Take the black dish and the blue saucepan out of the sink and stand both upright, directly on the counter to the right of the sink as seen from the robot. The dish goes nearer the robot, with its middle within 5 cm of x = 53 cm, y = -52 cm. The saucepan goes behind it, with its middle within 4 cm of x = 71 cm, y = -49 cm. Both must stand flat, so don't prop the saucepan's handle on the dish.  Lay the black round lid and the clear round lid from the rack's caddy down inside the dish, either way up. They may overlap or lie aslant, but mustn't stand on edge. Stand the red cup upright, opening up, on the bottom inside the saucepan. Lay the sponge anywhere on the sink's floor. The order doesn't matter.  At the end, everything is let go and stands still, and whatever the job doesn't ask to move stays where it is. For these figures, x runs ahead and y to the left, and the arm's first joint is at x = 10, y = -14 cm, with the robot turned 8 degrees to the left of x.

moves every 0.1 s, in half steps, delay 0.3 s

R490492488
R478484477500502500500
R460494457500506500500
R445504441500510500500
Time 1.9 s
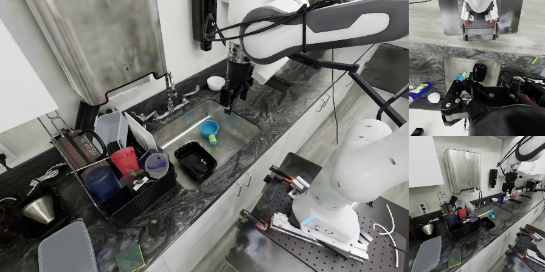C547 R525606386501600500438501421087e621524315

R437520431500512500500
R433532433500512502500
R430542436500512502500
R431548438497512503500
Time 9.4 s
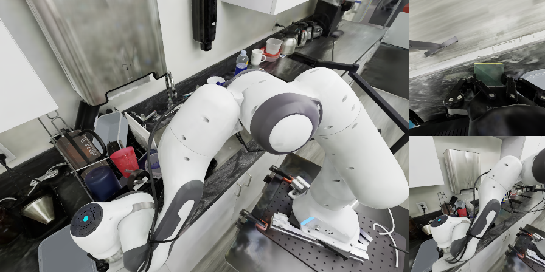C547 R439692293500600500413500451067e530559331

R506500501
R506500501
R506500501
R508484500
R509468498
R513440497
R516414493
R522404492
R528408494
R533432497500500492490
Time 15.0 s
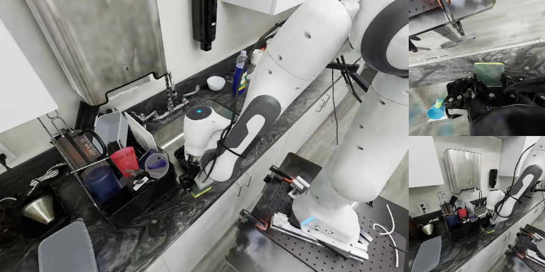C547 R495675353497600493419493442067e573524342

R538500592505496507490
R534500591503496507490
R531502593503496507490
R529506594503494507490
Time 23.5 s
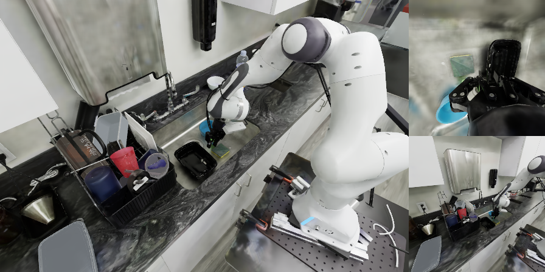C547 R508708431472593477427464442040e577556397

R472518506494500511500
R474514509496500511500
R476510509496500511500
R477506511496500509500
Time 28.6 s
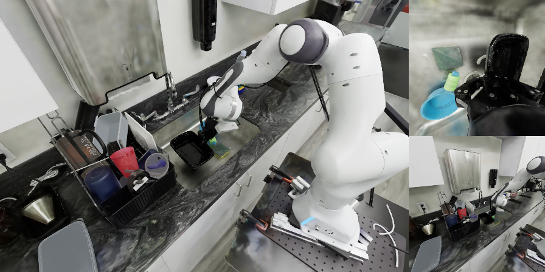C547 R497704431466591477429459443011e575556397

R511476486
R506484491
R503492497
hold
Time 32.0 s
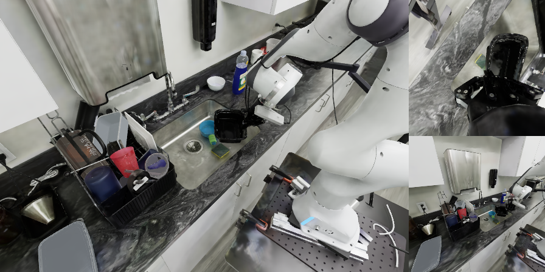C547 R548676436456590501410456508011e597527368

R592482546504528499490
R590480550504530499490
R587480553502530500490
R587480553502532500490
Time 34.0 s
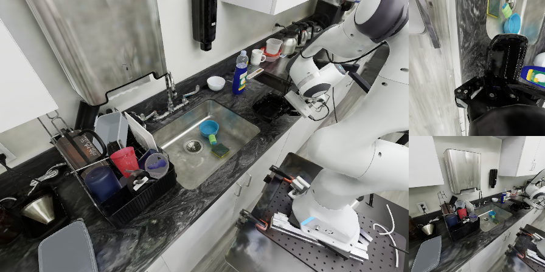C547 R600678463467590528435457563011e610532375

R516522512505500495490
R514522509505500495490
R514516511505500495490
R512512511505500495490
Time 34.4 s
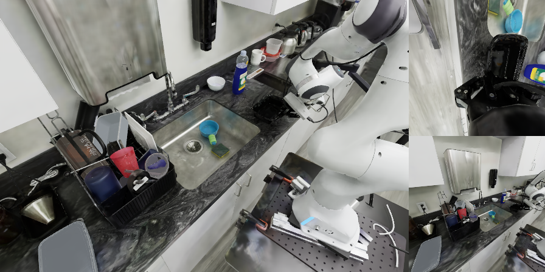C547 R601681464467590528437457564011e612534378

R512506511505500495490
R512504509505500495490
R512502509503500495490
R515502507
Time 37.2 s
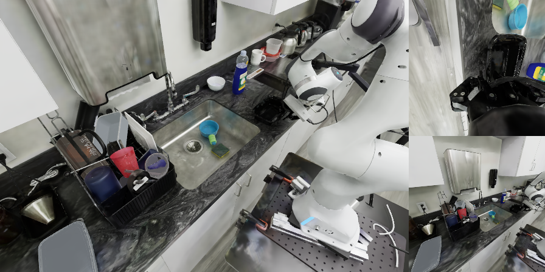C547 R603683465469590530436457563036e613535379

R441420424492488498500
R422432422493488496505
R413442426491488496505
R406454431491488496500
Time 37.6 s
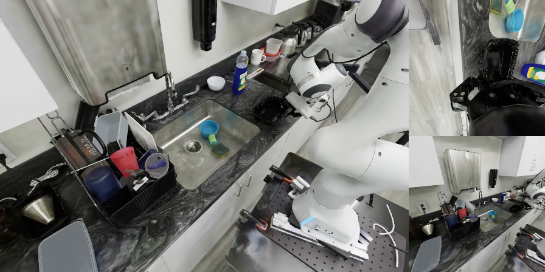C547 R602676462470590531433457561036e609530373

R407462439491488496500
R405474449491486496500
R405482457493488494500
R406494470493488494500
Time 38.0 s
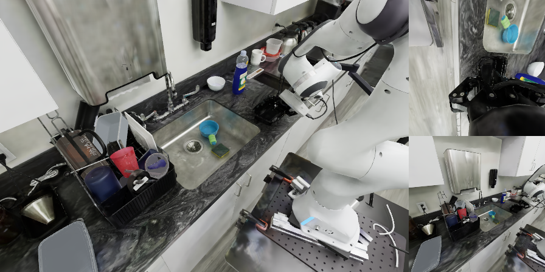C547 R590669455471592527428460557041e602525364

R408502479493488492500
R414512492493490492500
R414522500493492492500
R414534510495492493500
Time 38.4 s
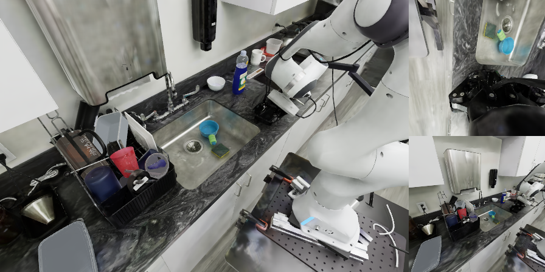C547 R575667451470593522423463553041e598524361

R414540521495492495500
R414548529495492495500
R417552534495492495500
R422558539495494495500
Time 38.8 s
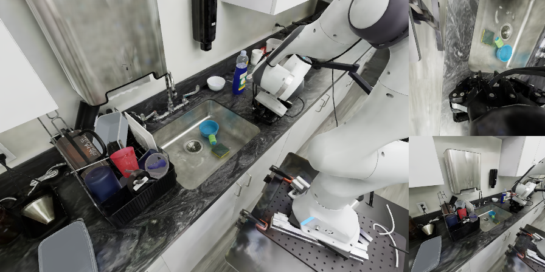C547 R563669450472594519419467548041e595525363

R424560541495494495500
R427564544495494493500
R429566544495492493500
R433568547495492493500
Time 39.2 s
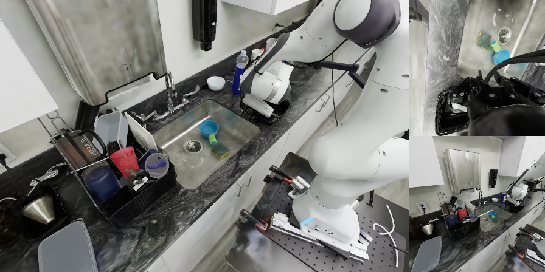C547 R550675453473595516416469544041e592530372

R435570547495492493500
R438572550495492493500
R439574548494490491500
R443574547494490491500
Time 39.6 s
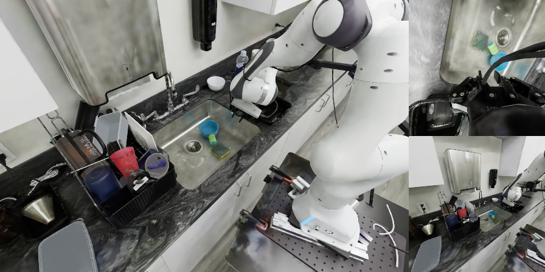C547 R540683458474596513413471540041e586537381

R446574544492490490500
R452570541491492492500
R461564539491492492500
R475548530493496492500
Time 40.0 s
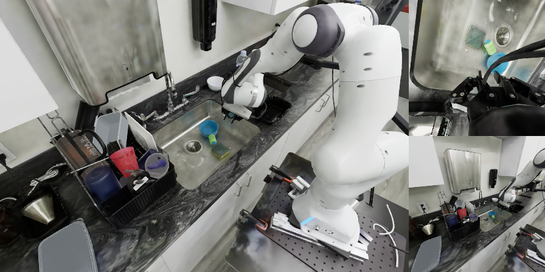C547 R531692464476596512410473535041e580546389

R480540524494496491500
R484534519494496491500
R485530515494496491500
R487528512493496492500
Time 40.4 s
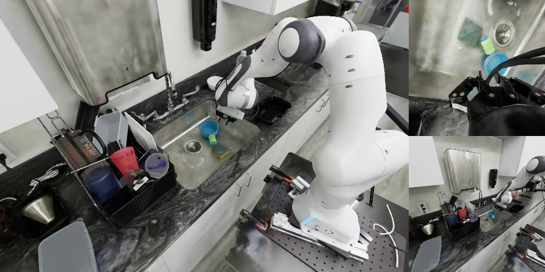C547 R524700469476597510409474532041e575554395

R492528509493498492500
R496526507493498492500
R499524506493498492500
R500524502496498491500
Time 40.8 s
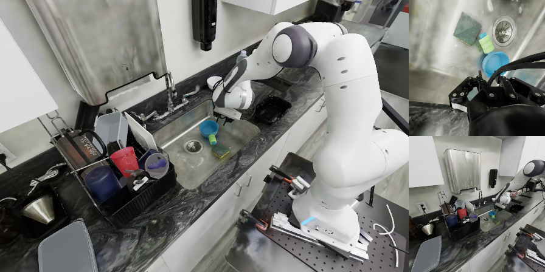C547 R522703472477597509408475531041e572558397

R500524500496498491500
R500520498496500491500
R502516498495500493500
R504510499495500493500
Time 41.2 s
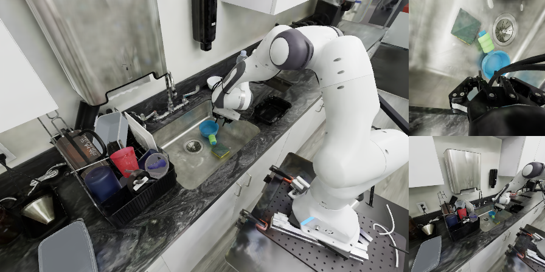C547 R521706473477597508408475530041e572560398

R504508499495500493500
R506506499495500493500
R506506499495500493500
R505506497497500493500
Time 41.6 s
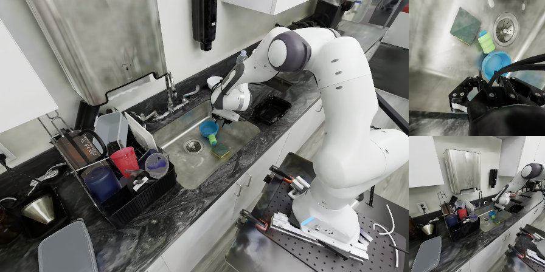C547 R520707473477597508408476530041e571562398

R502504498
R498504498
R498502498
hold
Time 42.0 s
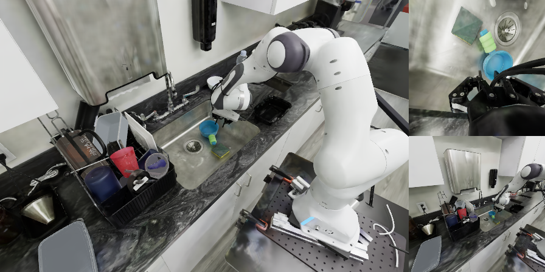C547 R521708473479598507407478530041e570562398

hold
hold
hold
hold
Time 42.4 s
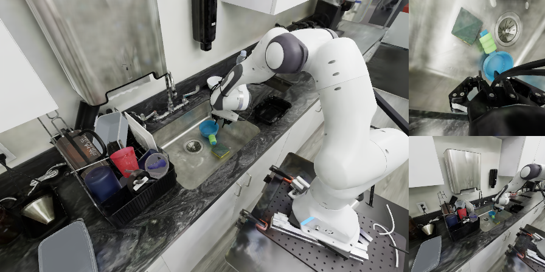C547 R520708473480598507407479530041e569563398

hold
R496516499
R494532501500498500500
R489546502
R485554505
R484552507
R483548511
R485538511
R487530514
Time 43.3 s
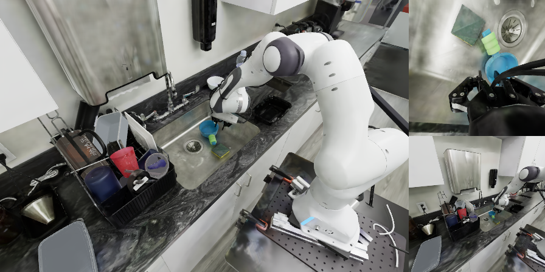C547 R520714472481598505407480530041e568566400

R489518512505498503460
R489510512505498503460
R492504510505498503461
R492502509505498503470
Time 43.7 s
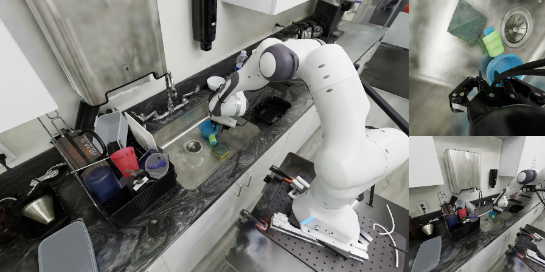C547 R519719472481598504407481530040e567571401

R492500507505498503479
R492502507505498503488
R495502505503498503495
R495502503503500503495
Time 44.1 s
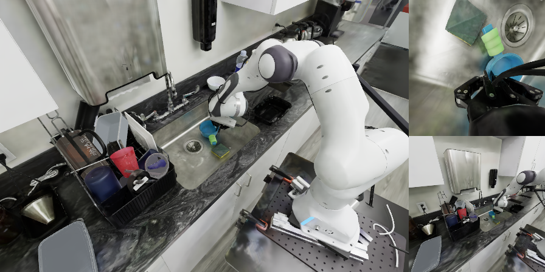C547 R519720473481598504407481530008e567572402

R498502502502500502495
hold
hold
hold
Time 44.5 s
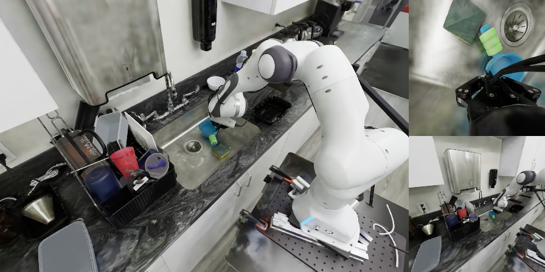C547 R518720473480598506407480529004e567572402

hold
R502480498
R502458498
R502418498
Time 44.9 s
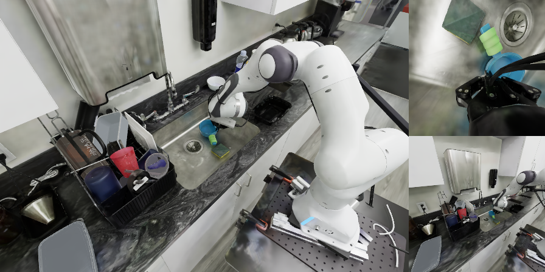C547 R518720474480598506407479529004e567572402

R503378497
R504364491
R508366479495500497495
R514402470493502496495
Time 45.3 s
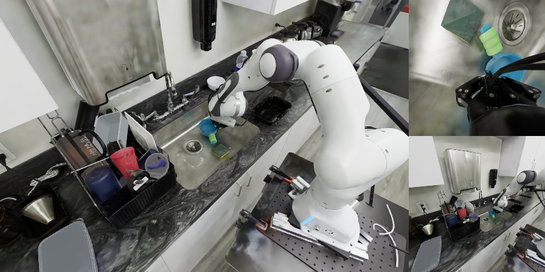C547 R517717475479597508407478529004e568571401

R519438469493502494495
R521466470493504494495
R518480471493504494495
R516482475493504494495
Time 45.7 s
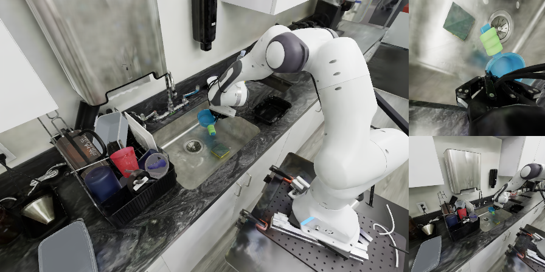C547 R516702477478597509407476527004e569562397

R512478480493504496495
R510476484495504497495
R504478489
R502486490
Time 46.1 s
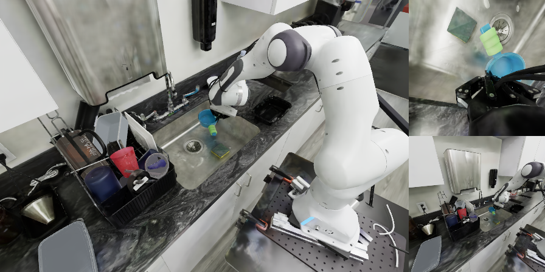C547 R517702475479597508407477527004e570559396

R499496494
R498504498
R500508502
R501506504
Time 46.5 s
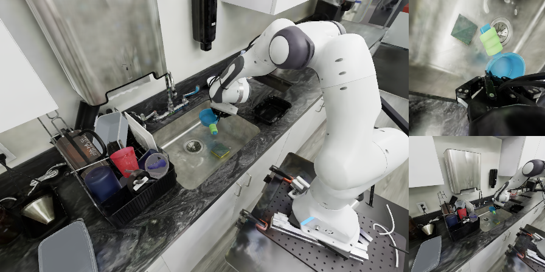C547 R518698473480598506407479529004e570556394

R499506506
R497506505
R497506505
R497506505
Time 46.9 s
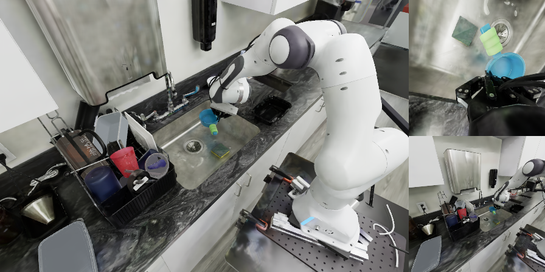C547 R518698473480598506407479530004e570556394

R497506505
R497506505
R510494500500508500495
R523482497500518500495
R546464493500532502495
R566448487502542500495
R575438491502544500495
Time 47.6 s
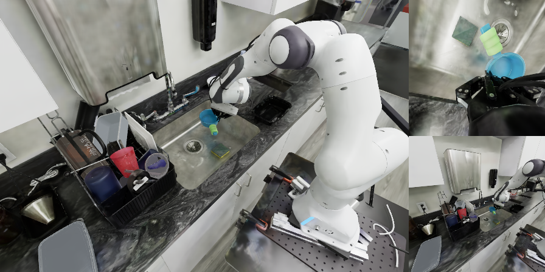C547 R519699473480598506407479531004e570556394

R577432494502544500495
R571434501502548500495
R564438505504552501495
R563442511502554500495
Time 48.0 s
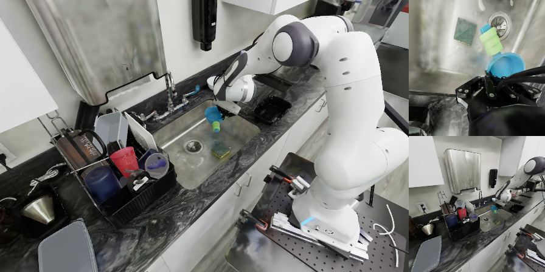C547 R527695474481598508415479548004e571552392

R560444515502556500495
R577442531504560499495
R598438547504562499495
R618438562505566497495
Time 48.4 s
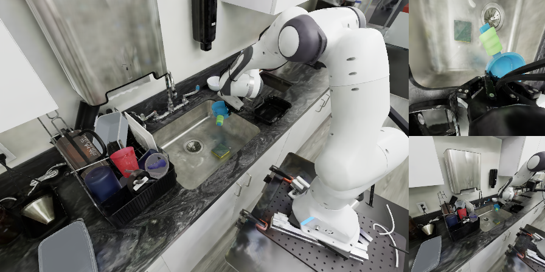C547 R534688475482598511429479567004e573547388

R616448561507552495495
R628450572509554494493
R624460569509556494492
R607472555505560495494
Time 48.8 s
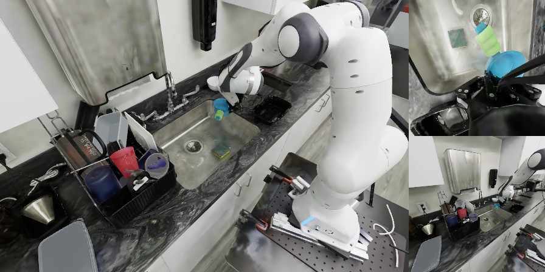C547 R535683476484598513447480583007e571544384

R565482538502554498494
R539488529502550500494
R524506523500546500494
R520520521500540500494
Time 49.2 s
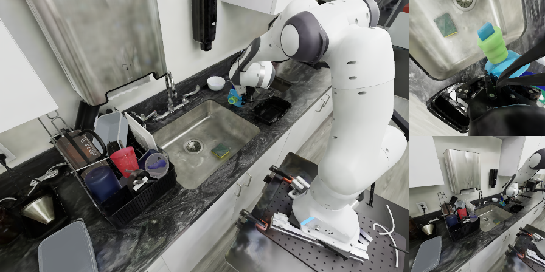C547 R554677485490598519473479594005e573542383

R517526518500532500494
R509530514500522500494
R505526513500514498494
R501524513502510498494
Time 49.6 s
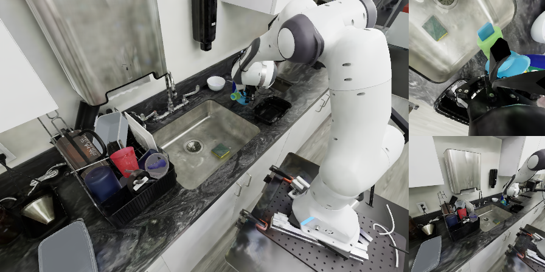C547 R558677488494598521494479598005e571543383

R499518512502506498494
R500520510
R502526509
R503526507
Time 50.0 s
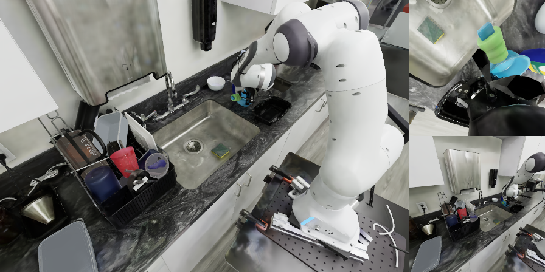C547 R559680489495598520501480598005e569546385

R503526507
R503526505
R503526505
R503526503
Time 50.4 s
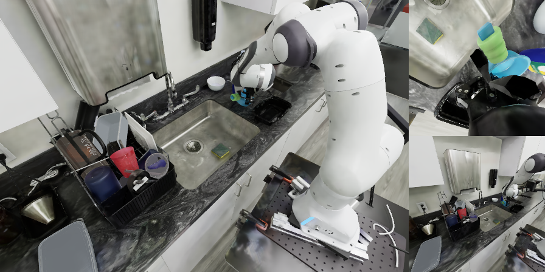C547 R559680489495598521502479598005e569546385

R503526503
R504526501
R502524498
R503524497
R503522495
R503522495
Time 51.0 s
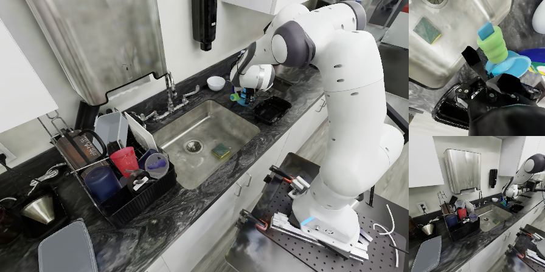C547 R559681490496597522502478598005e568547385

R503522495
R503522495
R503522495
R503522495
R503522495
R503522495
R503510497499502494494
R502496498499500487494
R504494499499500475494
R506490501499500465494
R506490501497500458494
R505490503497500454494
R509490508498500451494
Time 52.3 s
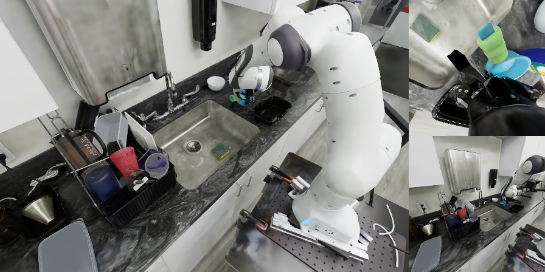C547 R559681490502597523501477597005e565548384

R512490511499500449494
R514494513500500453494
R514498513499502455494
R516500514500502469494
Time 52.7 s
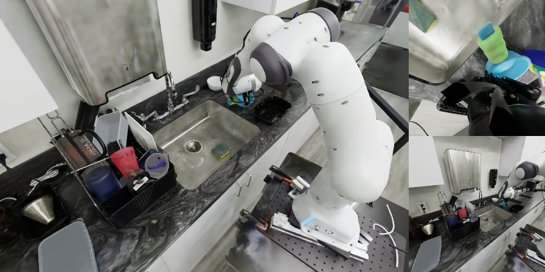C547 R559682489522595521496479598005e553553380

R516500514500502480494
R518496510499502487494
R519494506498502491494
R518494502497502493494
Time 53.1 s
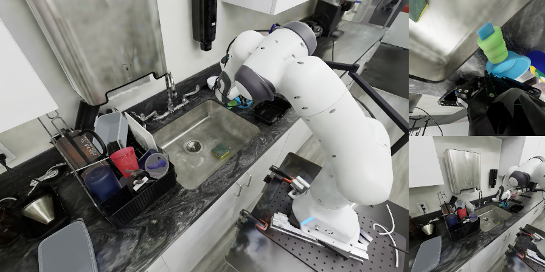C547 R558684490539590522491480598005e544561377

R516494499497502495494
R515494497
R515494497
R513494497
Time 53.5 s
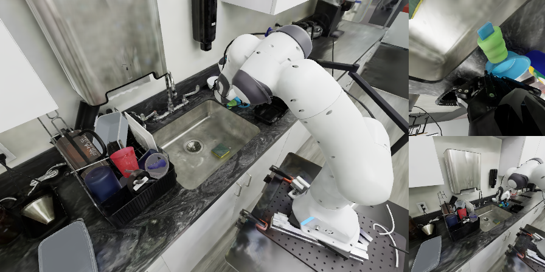C547 R559684491541589523491479597005e542563377

R508494500
R502494500
R498494502
R494494501
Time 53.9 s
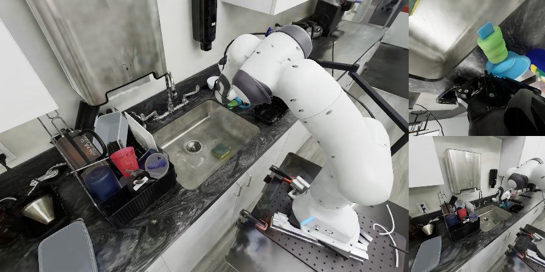C547 R560684491543588521491481598005e543563377

R492494500
R494496499
R495496497
R497498495
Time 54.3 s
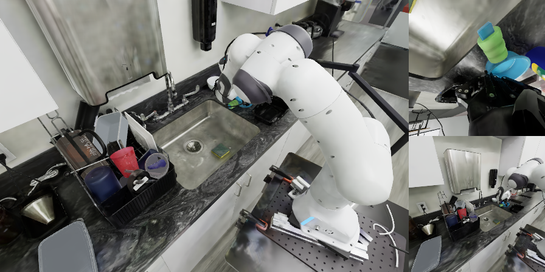C547 R561684491543588521491481598005e543563378

R497498495
R497498495
R497498495
R499498496
R501498496
hold
